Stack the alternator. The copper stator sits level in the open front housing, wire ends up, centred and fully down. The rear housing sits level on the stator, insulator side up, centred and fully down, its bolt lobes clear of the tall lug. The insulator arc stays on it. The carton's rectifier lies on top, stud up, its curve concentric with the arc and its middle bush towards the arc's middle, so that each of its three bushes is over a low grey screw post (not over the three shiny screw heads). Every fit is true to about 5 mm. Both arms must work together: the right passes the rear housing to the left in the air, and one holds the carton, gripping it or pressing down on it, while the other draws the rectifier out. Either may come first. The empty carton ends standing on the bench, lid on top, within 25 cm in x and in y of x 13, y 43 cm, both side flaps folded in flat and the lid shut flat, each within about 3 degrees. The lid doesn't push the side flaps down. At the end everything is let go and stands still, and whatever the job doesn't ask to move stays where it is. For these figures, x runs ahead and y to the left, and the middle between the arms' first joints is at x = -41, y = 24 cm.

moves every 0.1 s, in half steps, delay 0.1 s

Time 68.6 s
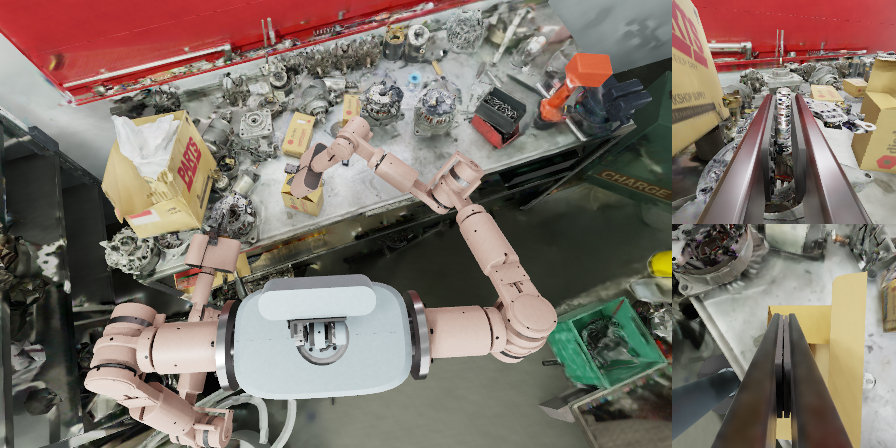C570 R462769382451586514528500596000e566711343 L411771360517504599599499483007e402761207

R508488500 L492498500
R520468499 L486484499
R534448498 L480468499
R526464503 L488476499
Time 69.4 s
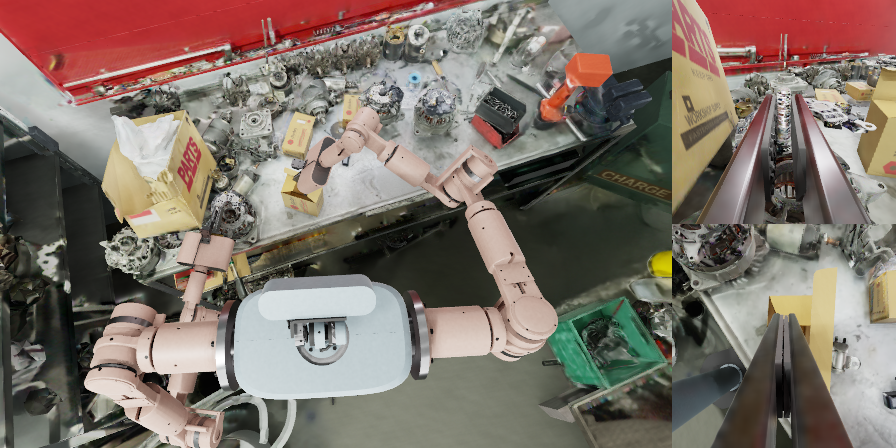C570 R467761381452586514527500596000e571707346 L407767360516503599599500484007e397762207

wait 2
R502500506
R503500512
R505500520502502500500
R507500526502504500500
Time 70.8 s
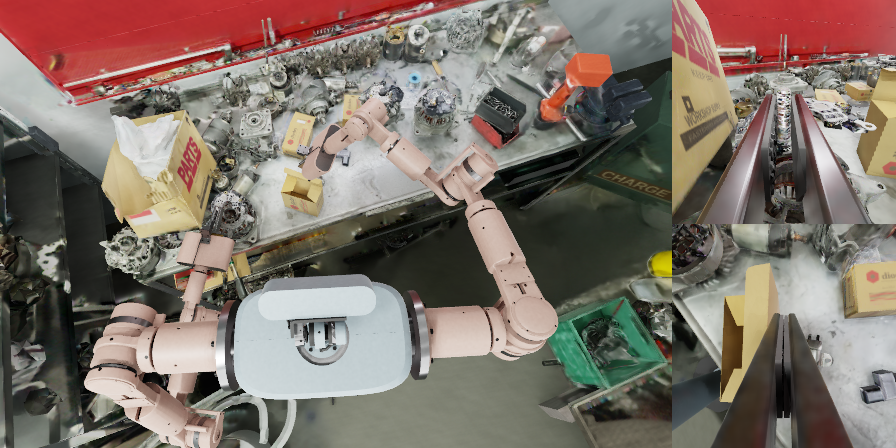C570 R471763395453587517533499594000e570705346 L407766360517503599599499483007e397762207

R498522498
R497522488
R495518482
R491514478
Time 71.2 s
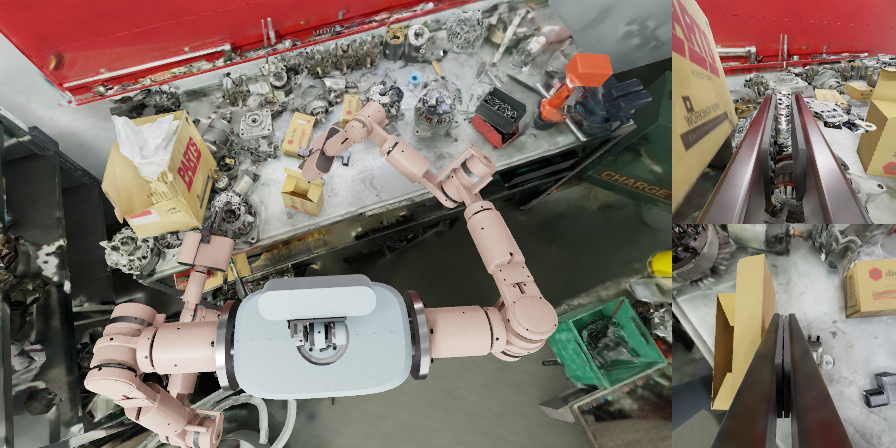C570 R470767393453586517533499594000e570707345 L407766360517503599599499483007e397762207

R491512476
R491512476
R493516478
R493518480
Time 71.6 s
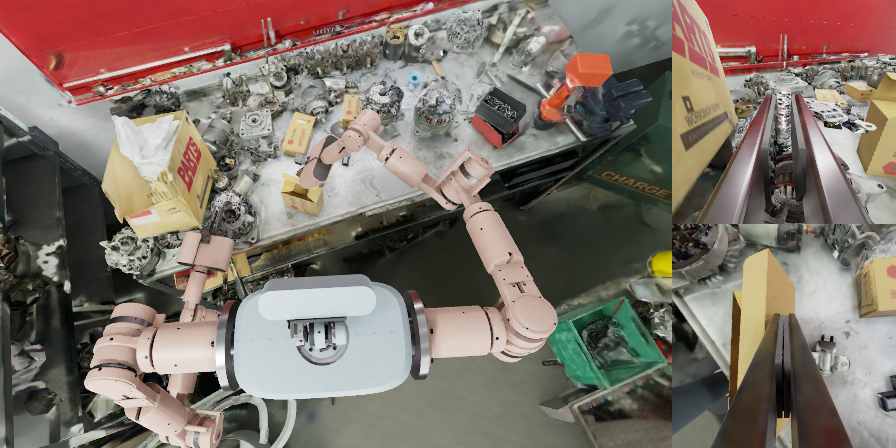C570 R468769388453586517533499595000e570710345 L407766360517503599599499483007e397762207

R493520480
R493520480
R495522484
R495524486
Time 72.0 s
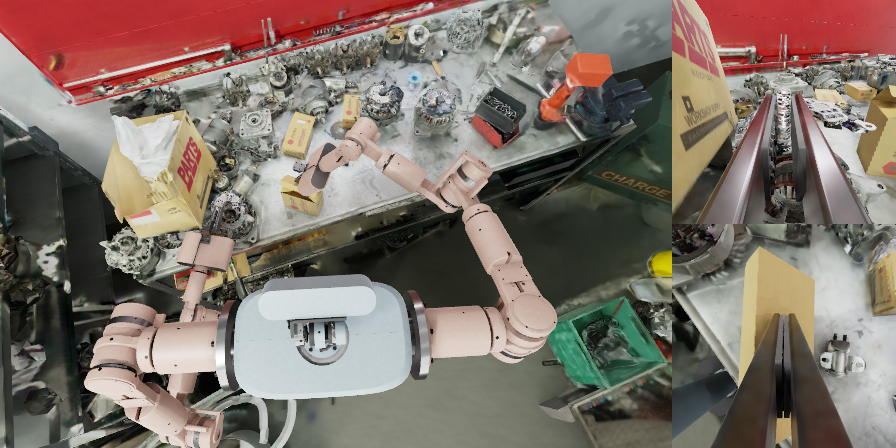C570 R467773384453586517533499595000e571713344 L407766360517503599599499483007e397762207

R497526490
R496526492
R498526496
R500524498
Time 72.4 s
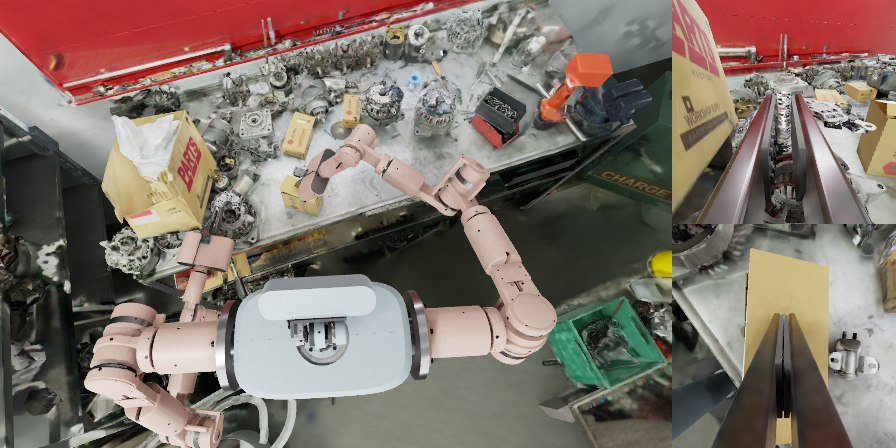C570 R467779383453586517533499594000e571715343 L407766360517503599599499483007e397762207

R500514500
R500504500
R500486500
R500474502
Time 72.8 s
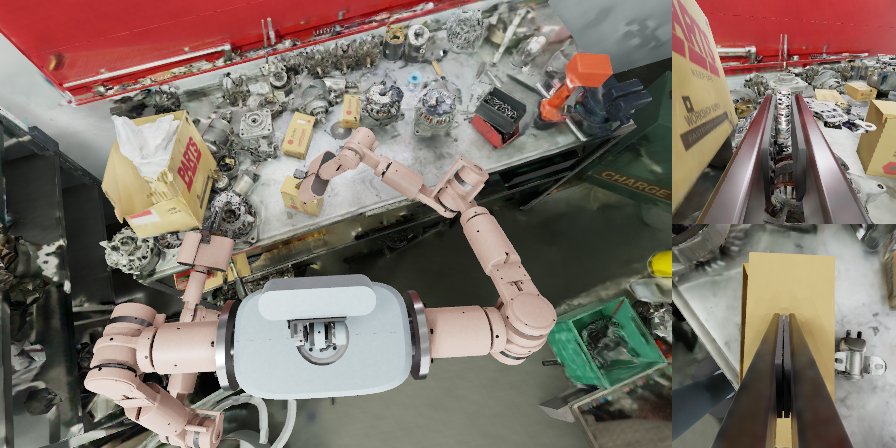C570 R467780383453587517533499594000e570716343 L407766360517503599599499483007e397762207

R484458497502498502524
R468446492502498502524
R449444483500496502511
R435448479500494502500
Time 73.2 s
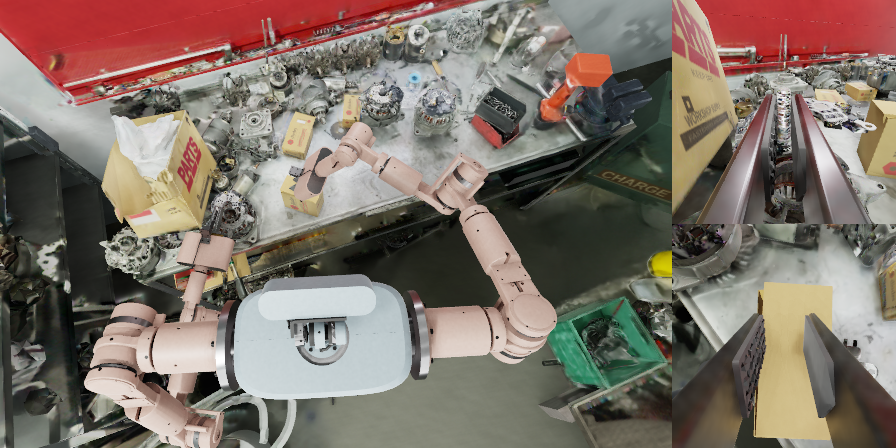C570 R462771382452586517532499595023e566712343 L407766360517503599599499483007e397762207

R429450476502494502500
R429450476502494502500
R429448476502492504500
R429448476502494504500
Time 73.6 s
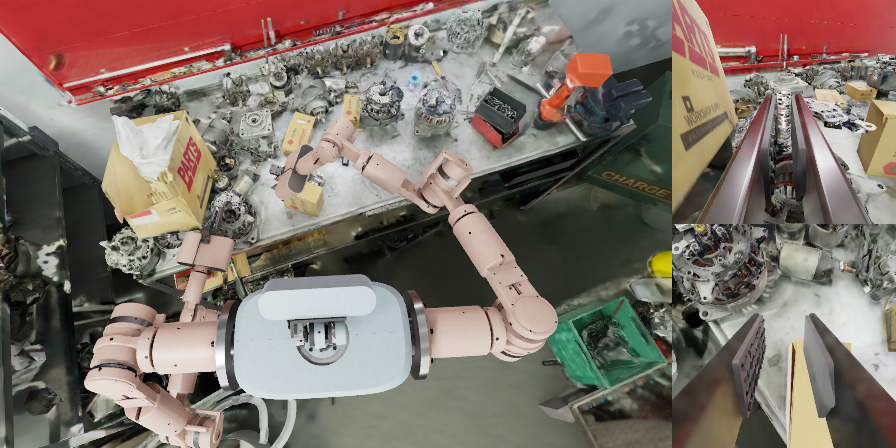C570 R448761377450585515528499596023e555705341 L407766360517503599599499483007e397762207

R457470484
R484488491
hold
hold
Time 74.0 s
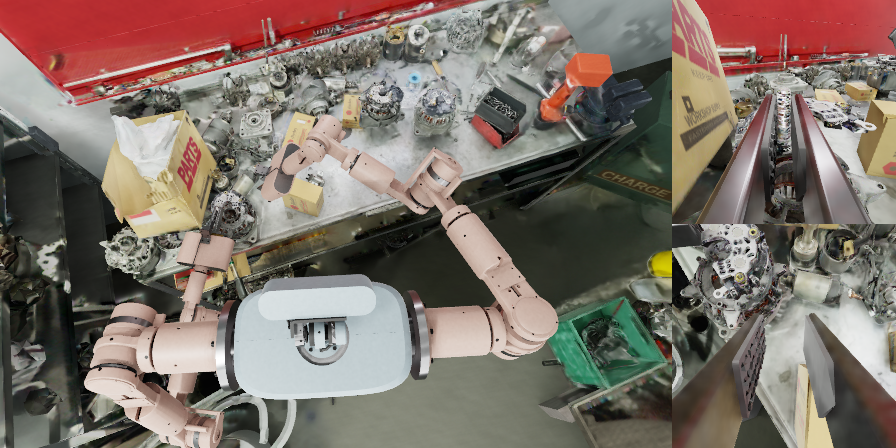C570 R442757374448584515526499597023e549701339 L407766360517503599599499483007e397762207

hold
L498506498
L496512498
L492518498
L490522496
L490524496
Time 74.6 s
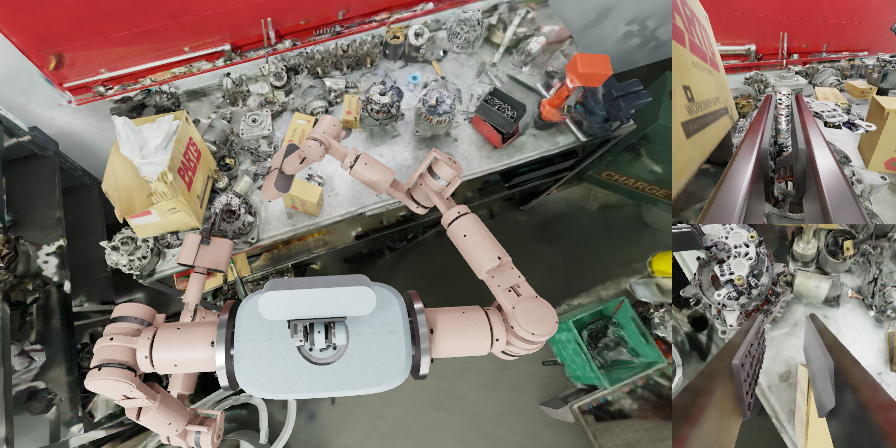C570 R442757375448584515526499597023e549701339 L406770359517503599599499483007e398762207

L492524498
L496524498
L498524500
L500520500
